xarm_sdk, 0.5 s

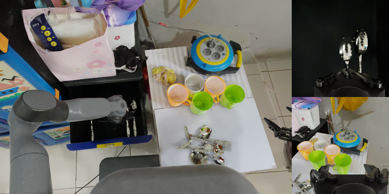R 296 -465 246, 76 27 -59, 35 -94 2, 89. L 438 62 -215, 12 -10 -99, 1 -100 10, 7. Camera 102 -17 976, 36 -2 -93, -6 -100 0
right.set_servo_cartesian([295.6, -465.3, 245.7, 178.3, -53.8, 22.1])
right.set_gripper_position(850)
left.set_servo_cartesian([438.1, 62.0, -215.4, 174.4, -6.9, 1.2])
left.set_gripper_position(71)

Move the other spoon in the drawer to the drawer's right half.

left.set_servo_cartesian([439.0, 61.3, -223.1, 174.1, -6.9, 2.6])
left.set_gripper_position(0)
